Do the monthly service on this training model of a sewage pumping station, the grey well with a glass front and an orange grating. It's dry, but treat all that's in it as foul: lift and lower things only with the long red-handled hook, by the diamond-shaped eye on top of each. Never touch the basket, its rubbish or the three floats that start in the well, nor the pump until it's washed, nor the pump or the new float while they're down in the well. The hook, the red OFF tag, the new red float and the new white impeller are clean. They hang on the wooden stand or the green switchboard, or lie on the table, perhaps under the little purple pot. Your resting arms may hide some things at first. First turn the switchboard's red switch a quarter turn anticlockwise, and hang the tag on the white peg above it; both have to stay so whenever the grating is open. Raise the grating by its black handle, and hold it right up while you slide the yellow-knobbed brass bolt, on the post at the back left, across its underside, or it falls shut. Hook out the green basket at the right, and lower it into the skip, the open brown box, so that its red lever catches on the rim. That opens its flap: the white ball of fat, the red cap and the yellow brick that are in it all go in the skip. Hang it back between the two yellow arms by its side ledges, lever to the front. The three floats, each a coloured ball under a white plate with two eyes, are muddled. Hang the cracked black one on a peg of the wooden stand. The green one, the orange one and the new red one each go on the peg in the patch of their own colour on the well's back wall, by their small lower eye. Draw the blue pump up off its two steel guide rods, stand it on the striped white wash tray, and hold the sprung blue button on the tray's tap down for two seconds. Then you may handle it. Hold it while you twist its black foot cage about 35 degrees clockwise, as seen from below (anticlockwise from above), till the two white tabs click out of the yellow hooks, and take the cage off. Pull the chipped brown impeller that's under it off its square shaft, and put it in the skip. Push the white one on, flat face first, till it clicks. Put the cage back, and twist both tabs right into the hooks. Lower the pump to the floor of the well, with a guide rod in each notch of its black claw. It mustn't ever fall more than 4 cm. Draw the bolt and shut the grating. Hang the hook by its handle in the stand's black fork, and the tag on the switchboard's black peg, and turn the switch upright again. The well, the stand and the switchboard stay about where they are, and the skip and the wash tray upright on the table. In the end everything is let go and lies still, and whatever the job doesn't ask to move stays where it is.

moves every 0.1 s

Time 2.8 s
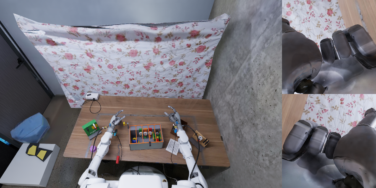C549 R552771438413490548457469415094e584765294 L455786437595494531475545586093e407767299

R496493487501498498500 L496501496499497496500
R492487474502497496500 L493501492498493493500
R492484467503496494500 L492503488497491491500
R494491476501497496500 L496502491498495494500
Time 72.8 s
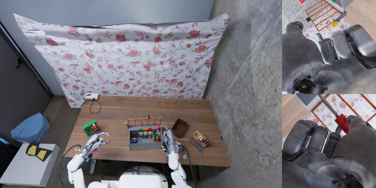C549 R530764389428534561435501424019e575766240 L433754365597525507488519598038e423772248

R499509499
R499509499
R498509500
R498506500 Le495497496
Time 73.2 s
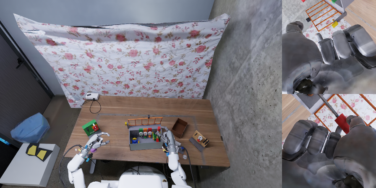C549 R530766389428534561435501424019e575766240 L433754365597525507488519598038e423772248

R498503500 Le495497496
hold
hold
hold
R498500507502499500490
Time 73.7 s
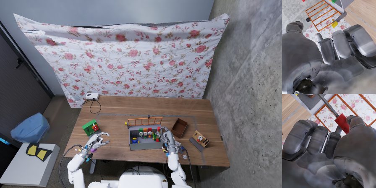C549 R530767389428534561436501424019e575766241 L433754365597525507488519597038e421772247

R498500513
R499499518
R498498518
R498493512
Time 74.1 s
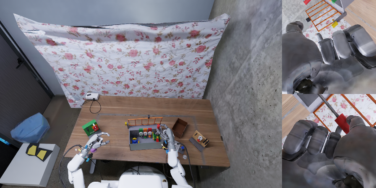C549 R530767395428534561436502423019e575768246 L433754365597525507488519597038e421772247

R498488505
R498480501
R499475501
R500464501
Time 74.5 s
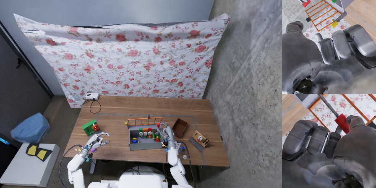C549 R529762395428534561436501423019e575768247 L433754365597525507488519597038e421772247

R500455501
R500446500
R500444500
R500442500
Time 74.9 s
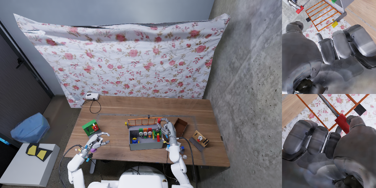C549 R530744395428535560436500423019e576770253 L433754365597525507488519597038e421772247

R500441500503499501490
R514455503503501501490
R528471507503504501490
R530485508502505500490
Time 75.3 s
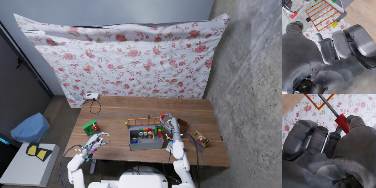C549 R535730397429533563434502425019e576771260 L433754365597525507488519597038e421772247

R531491508501505500490e504498501
R535495508501505501490
R536496508501506500490
R536499509501507500490
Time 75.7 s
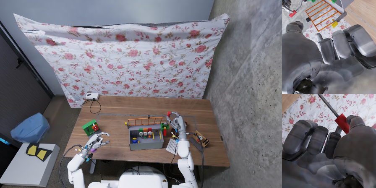C549 R548728399434531568429503430019e577771260 L433754365597525507488519597038e421772247

R536500510500507501490
R534501509500506501490
R534501510501508500490
R535503512501509500490
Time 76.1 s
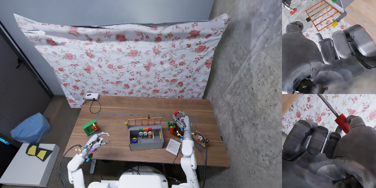C549 R561730403441531574422502437019e576771261 L433754365597525507488519597038e421772247

R533504511501509501490
R531507513501511500490
R530511515501513500490
R523514514500511501490
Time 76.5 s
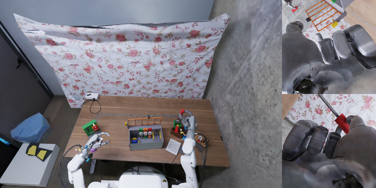C549 R575733407454530583413503451019e574772263 L433754365597525507488519597038e421772247

R518519515499512501490
R517523518499514500490
R510521516499511500490
R506521514499509501490
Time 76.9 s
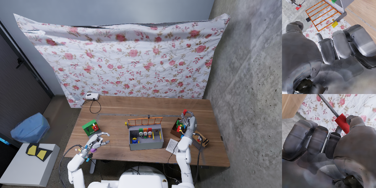C549 R582742413470532590406502467019e569774268 L433754365597525507488519597038e421772247

R506519513500509500490
R505519512499507500490
R503515510499505500490
R502506506500503500490
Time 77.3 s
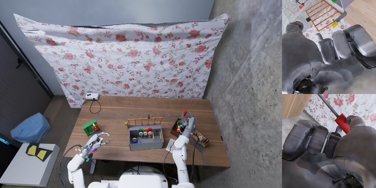C549 R585749416478533592403502476019e565775271 L433754365597525507488519597039e421772247

R500506503
R500506501
R500508500
R500509500
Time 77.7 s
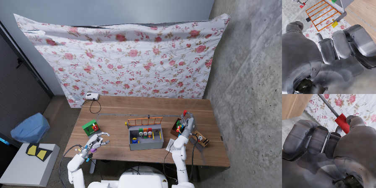C549 R585752417479533592403503477019e564776271 L433754365597525507488519597039e421772247

R500508500
R500508500
R500508500
R500506500
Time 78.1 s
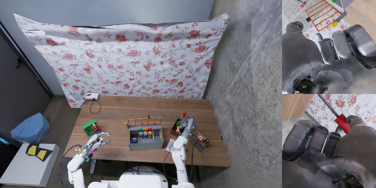C549 R585754417479533592403503477019e564776270 L433754365597525507488519597039e421772247

R500503499
hold
hold
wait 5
R500504501500502501490
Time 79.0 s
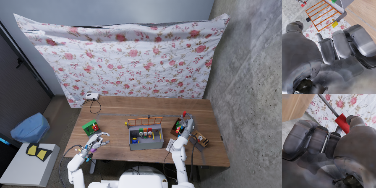C549 R585755417479533592403502477019e564776269 L433754365597525507488519597039e421772247

R500509501
R498513502
R499512502500501500490
R500514502
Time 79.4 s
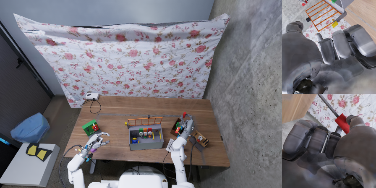C549 R585759417481532593402502479019e562776269 L433754365597525507488519597039e421772247

R499515502
R500514503
R500514503
R501513503
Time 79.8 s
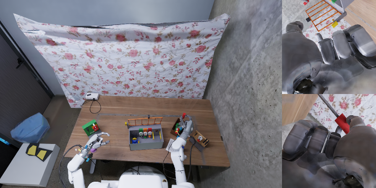C549 R586763418481532593402502479019e561776269 L433754365597525507488519597039e421772247

R501511503
R501509503
R502508502
R501507502
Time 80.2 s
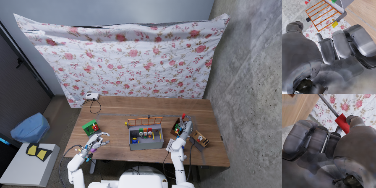C549 R586767419481532593402502479019e561776269 L433754365597525507488519597039e421772247

R501507502
R501506502
R500503501
hold
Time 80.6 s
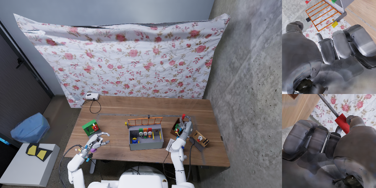C549 R586769419481532593402501479019e561776269 L433754365597525507488519597039e421772247

hold
hold
hold
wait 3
R500492500
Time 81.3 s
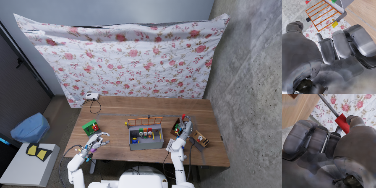C549 R586768419481533593402501480019e561776269 L433754365597525507488519597039e421772247

R499485499
R499473500
R500466500
R500459501
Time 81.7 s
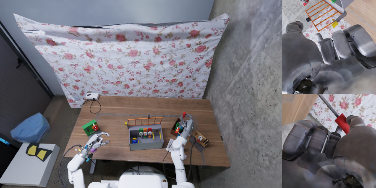C549 R586759419481533592402501480019e563776271 L433754365597525507488519597039e421772247

R501457502
R493459497503492498490
R486462492504486497490
R482468482504484496490
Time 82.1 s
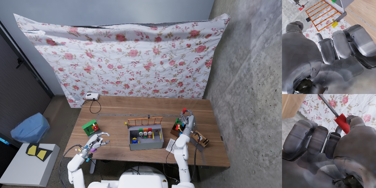C549 R582744418470530590406504467019e568775271 L433754365597525507488519597039e421772247

R479470476504483496490
R475471472503483497490
R474473471502485498490
R473477474501488499490
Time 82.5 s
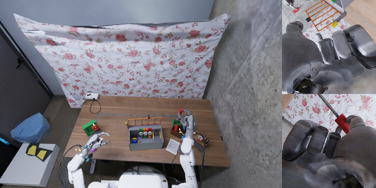C549 R570733408451528582416507447019e575772262 L433754365597525507488519597039e421772247

R474482477500490499490
R477487481500492499490
R475490482499492499490
R471492482499492500490
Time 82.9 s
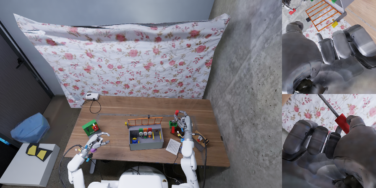C549 R560727401442528576422508438019e576771258 L433754365597525507488519597039e421772247

R472492484499493500490
R469497486498493500490
R464501487497493500490
R465502489498493500490
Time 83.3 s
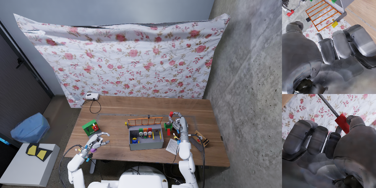C549 R550725397436529571427506432019e577770257 L433754365597525507488519597039e421772247

R465505491498494500490
R464508493497494500490
R465508494497494500490
R469513496498496500490
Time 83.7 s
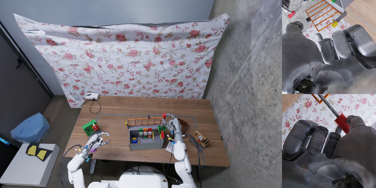C549 R536728395431531565433503426019e577770258 L433754365597525507488519597039e421772247

R471522497498496500490
R478520498497497500490
R490525499
R497525499
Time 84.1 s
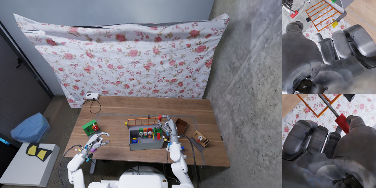C549 R530735394429532563434502424019e577770257 L433754365597525507488519597039e421772247

R499529499
R499521499
R499516499
R499514499
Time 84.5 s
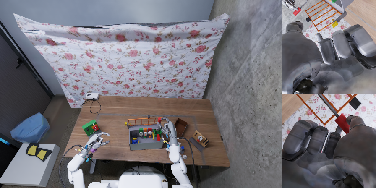C549 R530741394429532562435502424019e577769253 L433754365597525507488519597039e421772247

R499516499
R499514499
R499512499
R499511499e505497496
